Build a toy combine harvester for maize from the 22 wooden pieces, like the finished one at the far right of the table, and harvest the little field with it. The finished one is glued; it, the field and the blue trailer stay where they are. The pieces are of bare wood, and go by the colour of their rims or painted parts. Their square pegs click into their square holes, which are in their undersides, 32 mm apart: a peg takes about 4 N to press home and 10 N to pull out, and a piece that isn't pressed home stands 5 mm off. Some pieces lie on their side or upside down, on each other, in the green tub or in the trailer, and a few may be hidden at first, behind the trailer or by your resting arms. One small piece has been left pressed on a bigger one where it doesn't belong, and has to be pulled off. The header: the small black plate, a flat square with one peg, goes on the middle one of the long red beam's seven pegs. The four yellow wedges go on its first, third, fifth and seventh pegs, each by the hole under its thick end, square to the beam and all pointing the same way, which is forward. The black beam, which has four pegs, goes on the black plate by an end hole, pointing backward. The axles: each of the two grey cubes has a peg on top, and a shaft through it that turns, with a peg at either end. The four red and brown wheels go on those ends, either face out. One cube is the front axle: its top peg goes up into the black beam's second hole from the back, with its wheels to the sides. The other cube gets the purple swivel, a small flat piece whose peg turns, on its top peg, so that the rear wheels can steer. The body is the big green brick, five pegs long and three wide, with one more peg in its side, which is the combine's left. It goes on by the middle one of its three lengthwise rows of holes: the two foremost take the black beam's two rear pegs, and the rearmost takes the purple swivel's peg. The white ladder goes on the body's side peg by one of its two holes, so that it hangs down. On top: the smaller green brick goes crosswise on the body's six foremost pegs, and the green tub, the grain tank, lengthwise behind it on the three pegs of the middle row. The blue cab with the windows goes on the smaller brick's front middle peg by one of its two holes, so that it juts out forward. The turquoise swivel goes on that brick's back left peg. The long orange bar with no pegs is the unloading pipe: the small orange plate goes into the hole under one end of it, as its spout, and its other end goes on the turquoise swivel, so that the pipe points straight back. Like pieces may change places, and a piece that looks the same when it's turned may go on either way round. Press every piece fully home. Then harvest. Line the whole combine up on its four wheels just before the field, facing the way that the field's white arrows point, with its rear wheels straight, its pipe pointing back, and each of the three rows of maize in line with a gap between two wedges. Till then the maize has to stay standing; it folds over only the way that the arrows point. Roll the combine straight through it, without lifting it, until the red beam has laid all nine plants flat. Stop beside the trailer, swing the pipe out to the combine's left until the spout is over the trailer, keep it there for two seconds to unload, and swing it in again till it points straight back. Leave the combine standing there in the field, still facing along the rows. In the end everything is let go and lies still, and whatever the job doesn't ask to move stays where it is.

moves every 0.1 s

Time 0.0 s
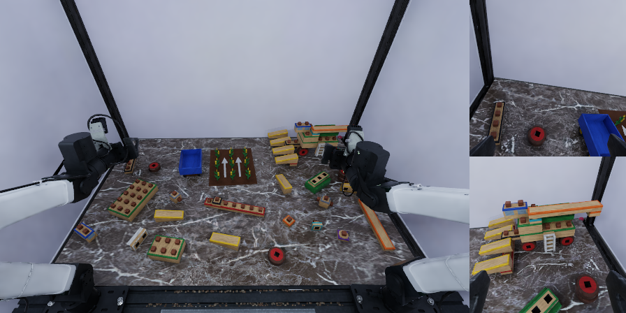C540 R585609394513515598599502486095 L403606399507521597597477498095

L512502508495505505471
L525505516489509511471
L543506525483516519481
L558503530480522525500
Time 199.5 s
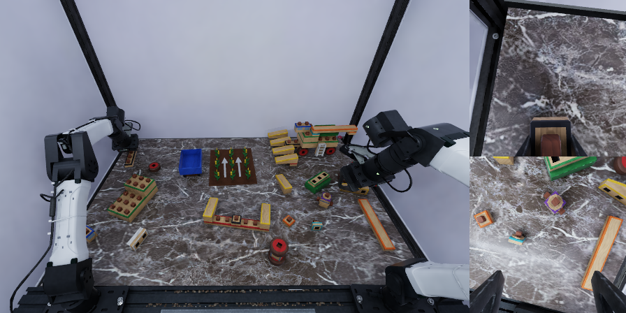C540 R580615357489591540596500527071 L380652448493586550599500514031

L578442483496503498490
L579448476496502498490
L573449472497500498490
L569457469498499499490
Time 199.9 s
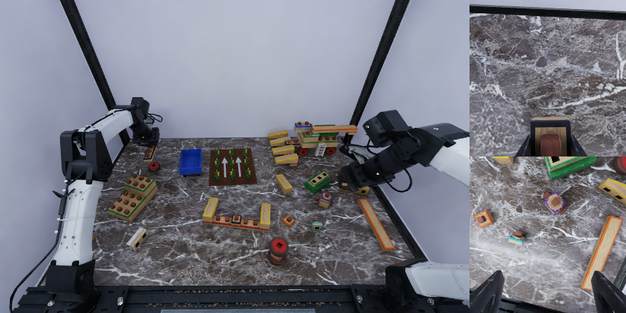C540 R580615357489591540596500527071 L407643444498589546600499507031

L569465468499499499490
L570472465499499499490
L570480460498500499490
L567485455497500500490
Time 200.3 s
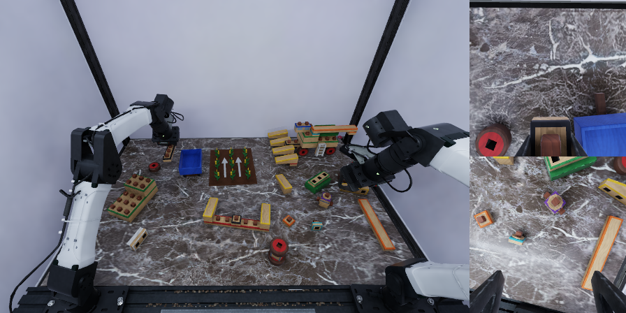C540 R580615357489591540596500527071 L432639436501589545600498502031

L564487453
L561485449499499501490
L559483447500499500490
L556482444501499500490
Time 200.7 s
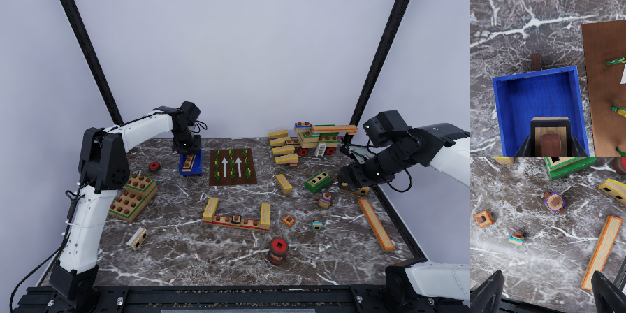C540 R580615357489591540596500527071 L454640421503591541600499496031

L553481444502499500490
L549483442502499500490
L547484440503499500490
L542485437503499500490
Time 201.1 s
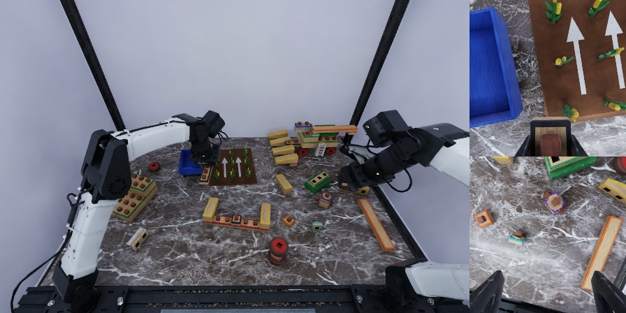C540 R580615357489591540596500527071 L473639403504591540600500491031

L539485435504499500490
L535485434505499500490
L532486433505499499490
L527492431506499499490
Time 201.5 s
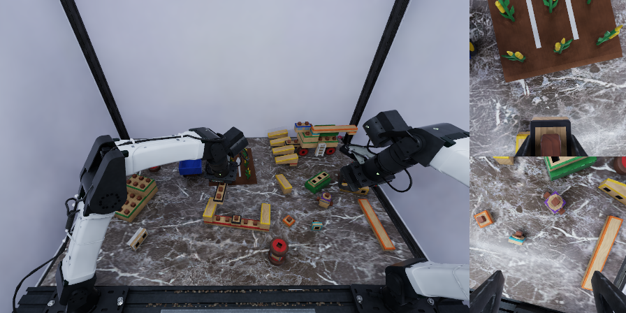C540 R580615357489591540596500527071 L488639381506591541599501485031

L524497431506499498490
L517501437506499498490
L513503444506499498490
L504504464506497497490
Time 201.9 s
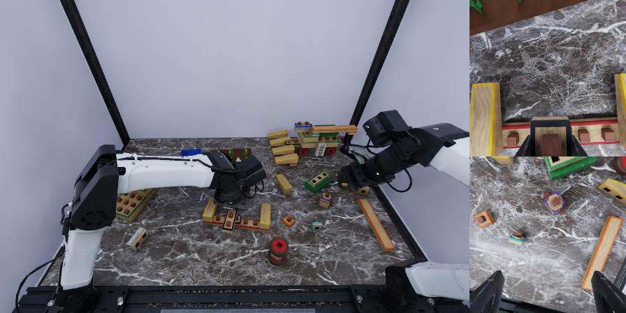C540 R580615357489591540596500527071 L496644360508590542598502479031

L498506480506496497490
L496502493505495497490
L496499498505495497490
L498495498504496498490
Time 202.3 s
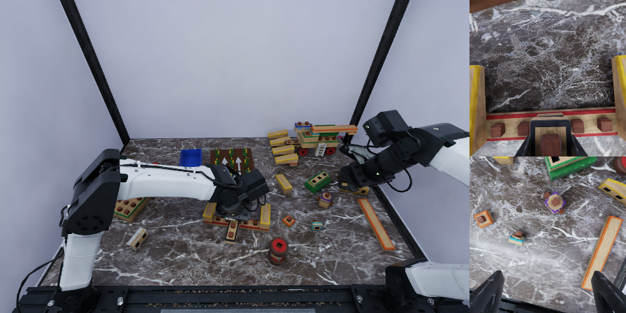C540 R580615357489591540596500527071 L497647356509589544598500480031

L496498496504497499490
L495497495503497500490
L493498495503498501490
L492496497502498501490
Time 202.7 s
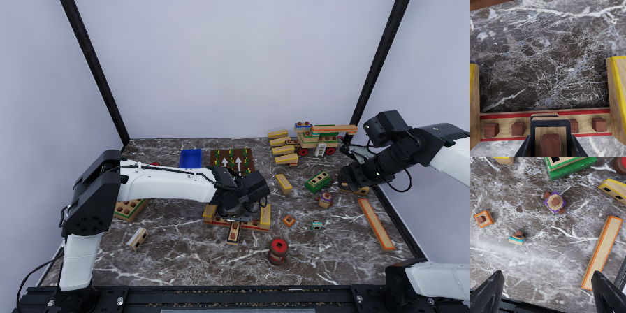C540 R580615357489591540596500527071 L499648355510589545598498481031

L491496498502498502490
L491496498502498502490
L491497498502498502490
L491497497502498502490
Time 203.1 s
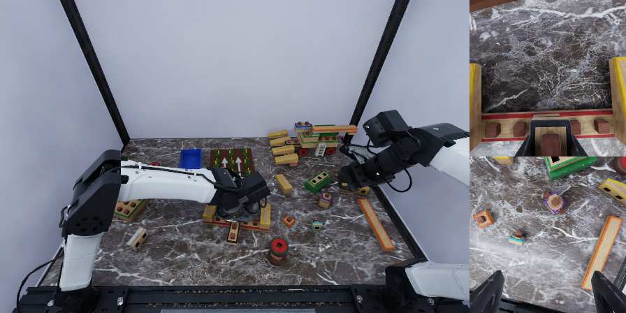C540 R580615357489591540596500527071 L498648355509588546598499482031

L493496497
L496493498
L498493500
L498496500
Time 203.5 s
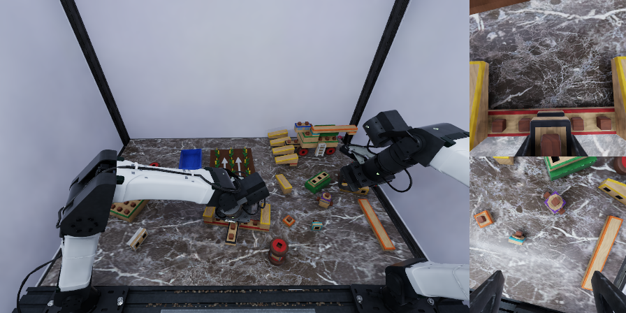C540 R580615357489591540596500527071 L497646355508588547599500483031

hold
L499502500
hold
hold
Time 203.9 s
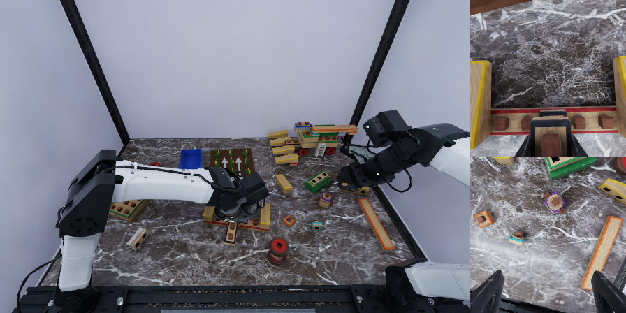C540 R580615357489591540596500527071 L496646355508588547599500483031

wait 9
L501504500
L502506499
L502509498
L503511498
L503511498
L502511498
L501511497
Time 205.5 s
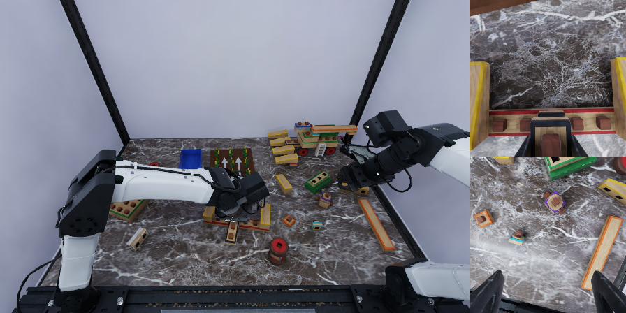C540 R580615357489591540596500527071 L497646355509588548599499483031

L501511497
L500511497
L501508498
L500505498
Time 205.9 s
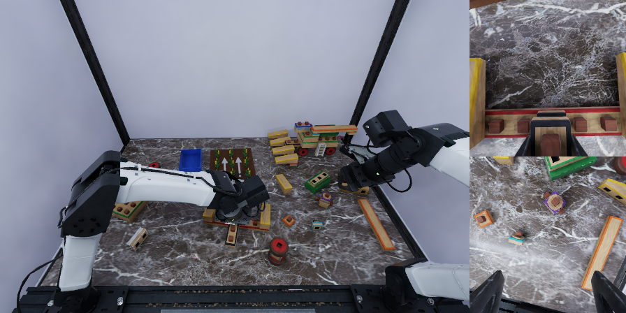C540 R580615357489591540596500527071 L497649354508588547599501483031

hold
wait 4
L500500500
L500502500
hold
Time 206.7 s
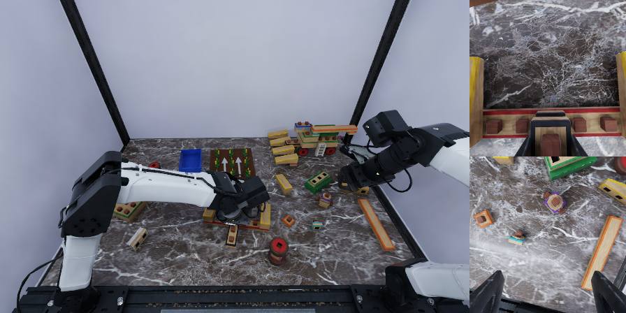C540 R580615357489591540596500527071 L497649354508588547599500483031

hold
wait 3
L500503500
L500506500
L500506500
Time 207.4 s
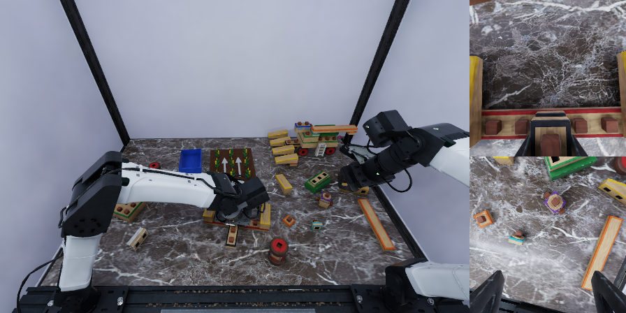C540 R580615357489591540596500527071 L497650354508588547599500483031

L500504500
L501502500
L500502500
L500502500
hold
L500502500
hold
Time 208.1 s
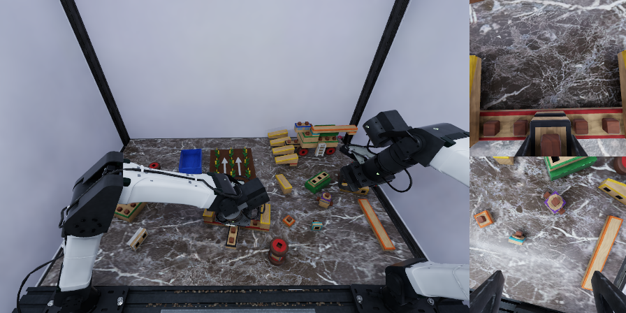C540 R580615357489591540596500527071 L497651354508588547599500483031

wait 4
L500500500
L500501500
L500503500
L501503500
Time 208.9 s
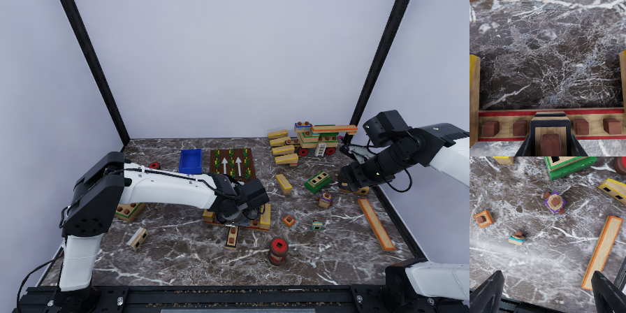C540 R580615357489591540596500527071 L497651354508588547599500483031

L498509497498500501490
L495514494497500503490
L491518491495500504490
L489523489493500506490
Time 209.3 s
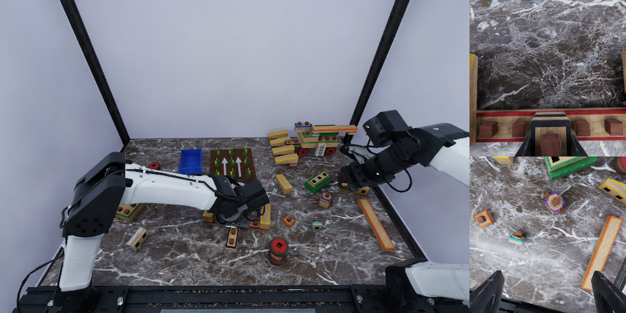C540 R580615357489591540596500527071 L497652354508588547599500483031

L486528486491501508490
L483532483489501510490
L483529484490501509490
L483529484490501509490
L484529485490501509490
L483529485490501509490
L488520489493501506490
L493510494496501504490
L496502498498500502490
L500493502501500500490
L500494501
L500494501
L500494501
L500494501
L500494501
L500494501
L500495501
L500495501
L500495501
L500495501
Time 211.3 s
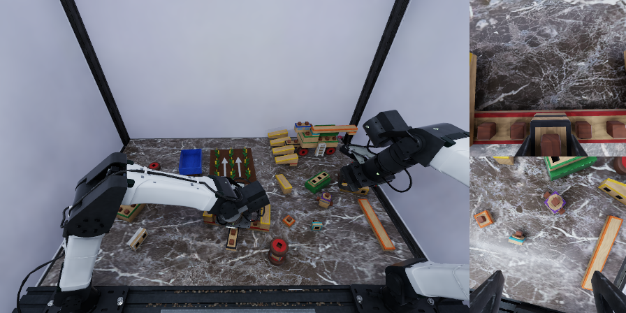C540 R580616357489591540596500527071 L497653354508588547599500484031

L501495501
L501495501
L502496501
L502496501
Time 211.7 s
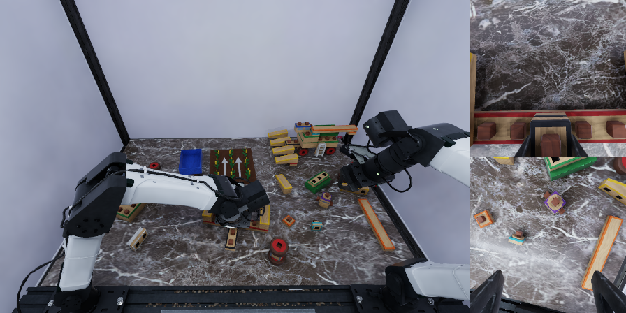C540 R580616357489591540596500527072 L496653354506588547599501484031

L503497501
L503497502
L503497501
L503497501
L503497501
L503497501
L503497501
L502497501
L502498501
L502498501
L502498501
L501498501
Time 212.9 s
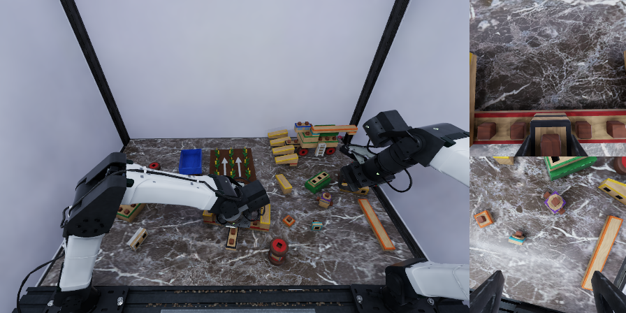C540 R580616357489591540596500527072 L497652354507588547599501484031

hold
hold
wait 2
R492499515498501500494 L500501500500500499522
R483498529495501499494 L500502500500500499522
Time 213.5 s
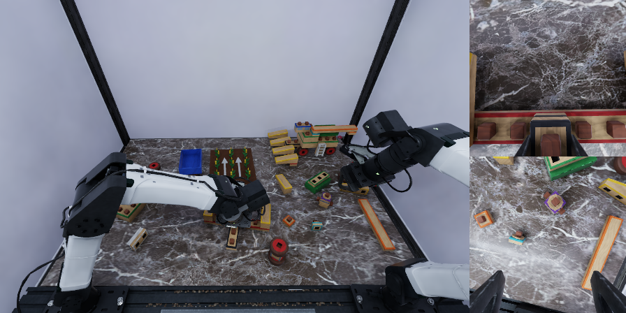C540 R579615357489591539596500527068 L497652354508588548599499484041

R470496549493502499500 L499503500500500500520
R460496562491502499500 L497505499
R456502564491503498500 L493493490499500503500
R456507560491504498500 L491477482498500503500
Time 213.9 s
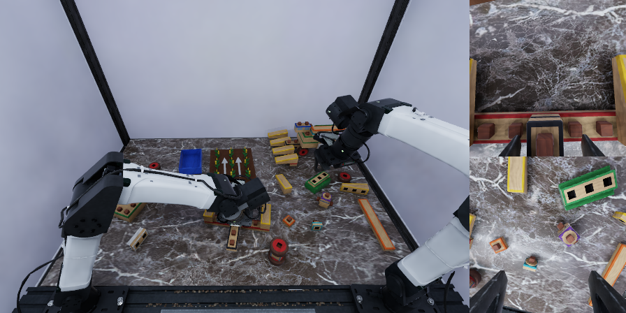C540 R566618377490595528596502528066 L498649354511587548599497484051

R456513552493504497500 L489454479498500503500
R457522548493505496500 L486437478498500504500
R461540538492505495500 L467443495496499506500
R466551532493504495500 L446459510494499510500
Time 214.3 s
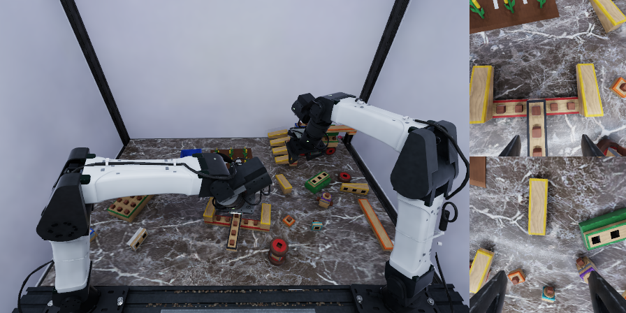C540 R551628393492598520597503526066 L499627351517585550598490482051

R476555522494504496500 L425482521492500514500
R480552520498504497500 L417495528490501515500
R486539518502503498500 L416504523489504514500
R490530516504502499500 L418509514488507514500
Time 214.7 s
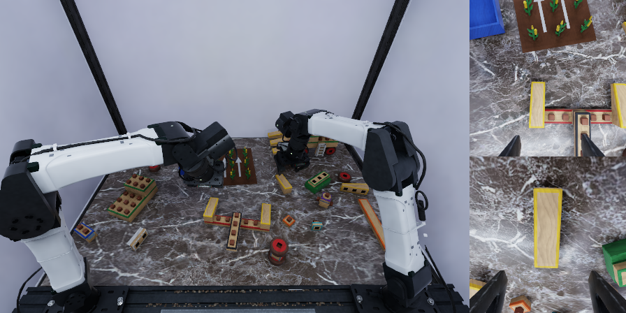C540 R545644397495599514597502524066 L476616364512587549599494488051

R494518511504502499500 L420512506488509512500
R498512507502502499500 L421512501488510510500
R500507504 L421513495488510508500
R501506502 L423513490489511507500
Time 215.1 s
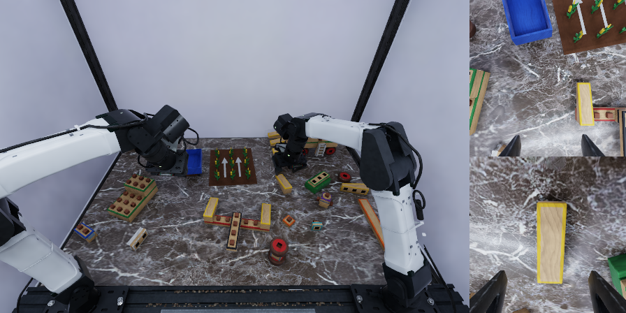C540 R544647399494598516597502523066 L450612369509588546599497486051

R501506501 L425516482490512506500
R502506500 L427519476490513505500
R502506500 L436521470491513505500
R501504500 L446522468491513504500
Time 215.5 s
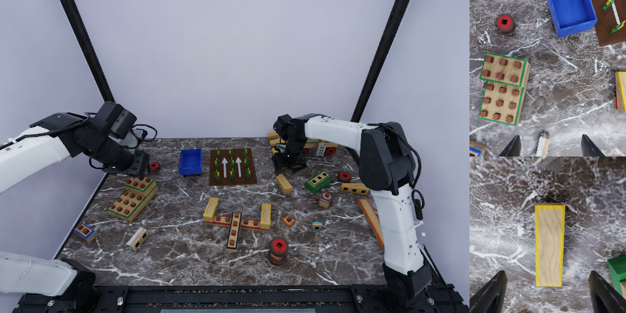C540 R544647400495599516597501522066 L427610366509588547599499484051

R501502499 L464523470491513503500
L476525473490512503500
L490525480489510502500
L498526485488508502500
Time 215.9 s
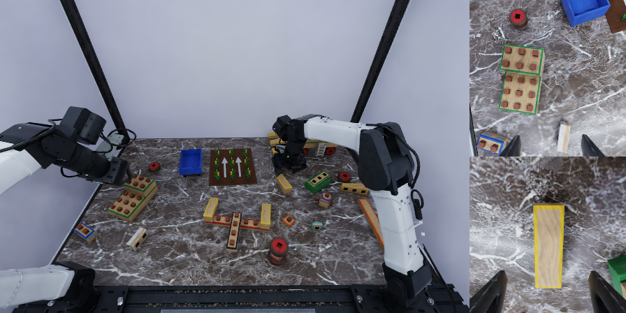C540 R545648399496599516598500522066 L415609360510587549597502478051

L503526489488506501500
L504525491489504500500
L503525492489503500500
L503525492489503500500
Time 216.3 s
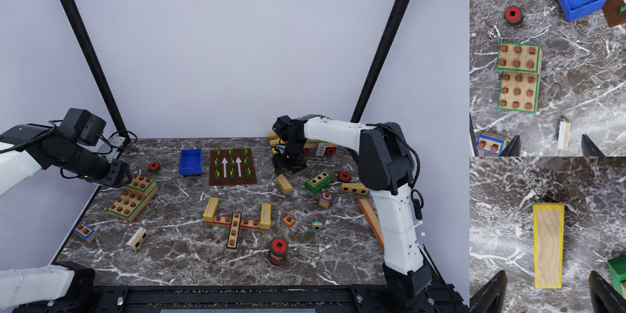C540 R545648399496599516598500522066 L415611359511588546597502474051

L502521493490502500500
L502515496493501500500
L501507498496500500500
L501502499
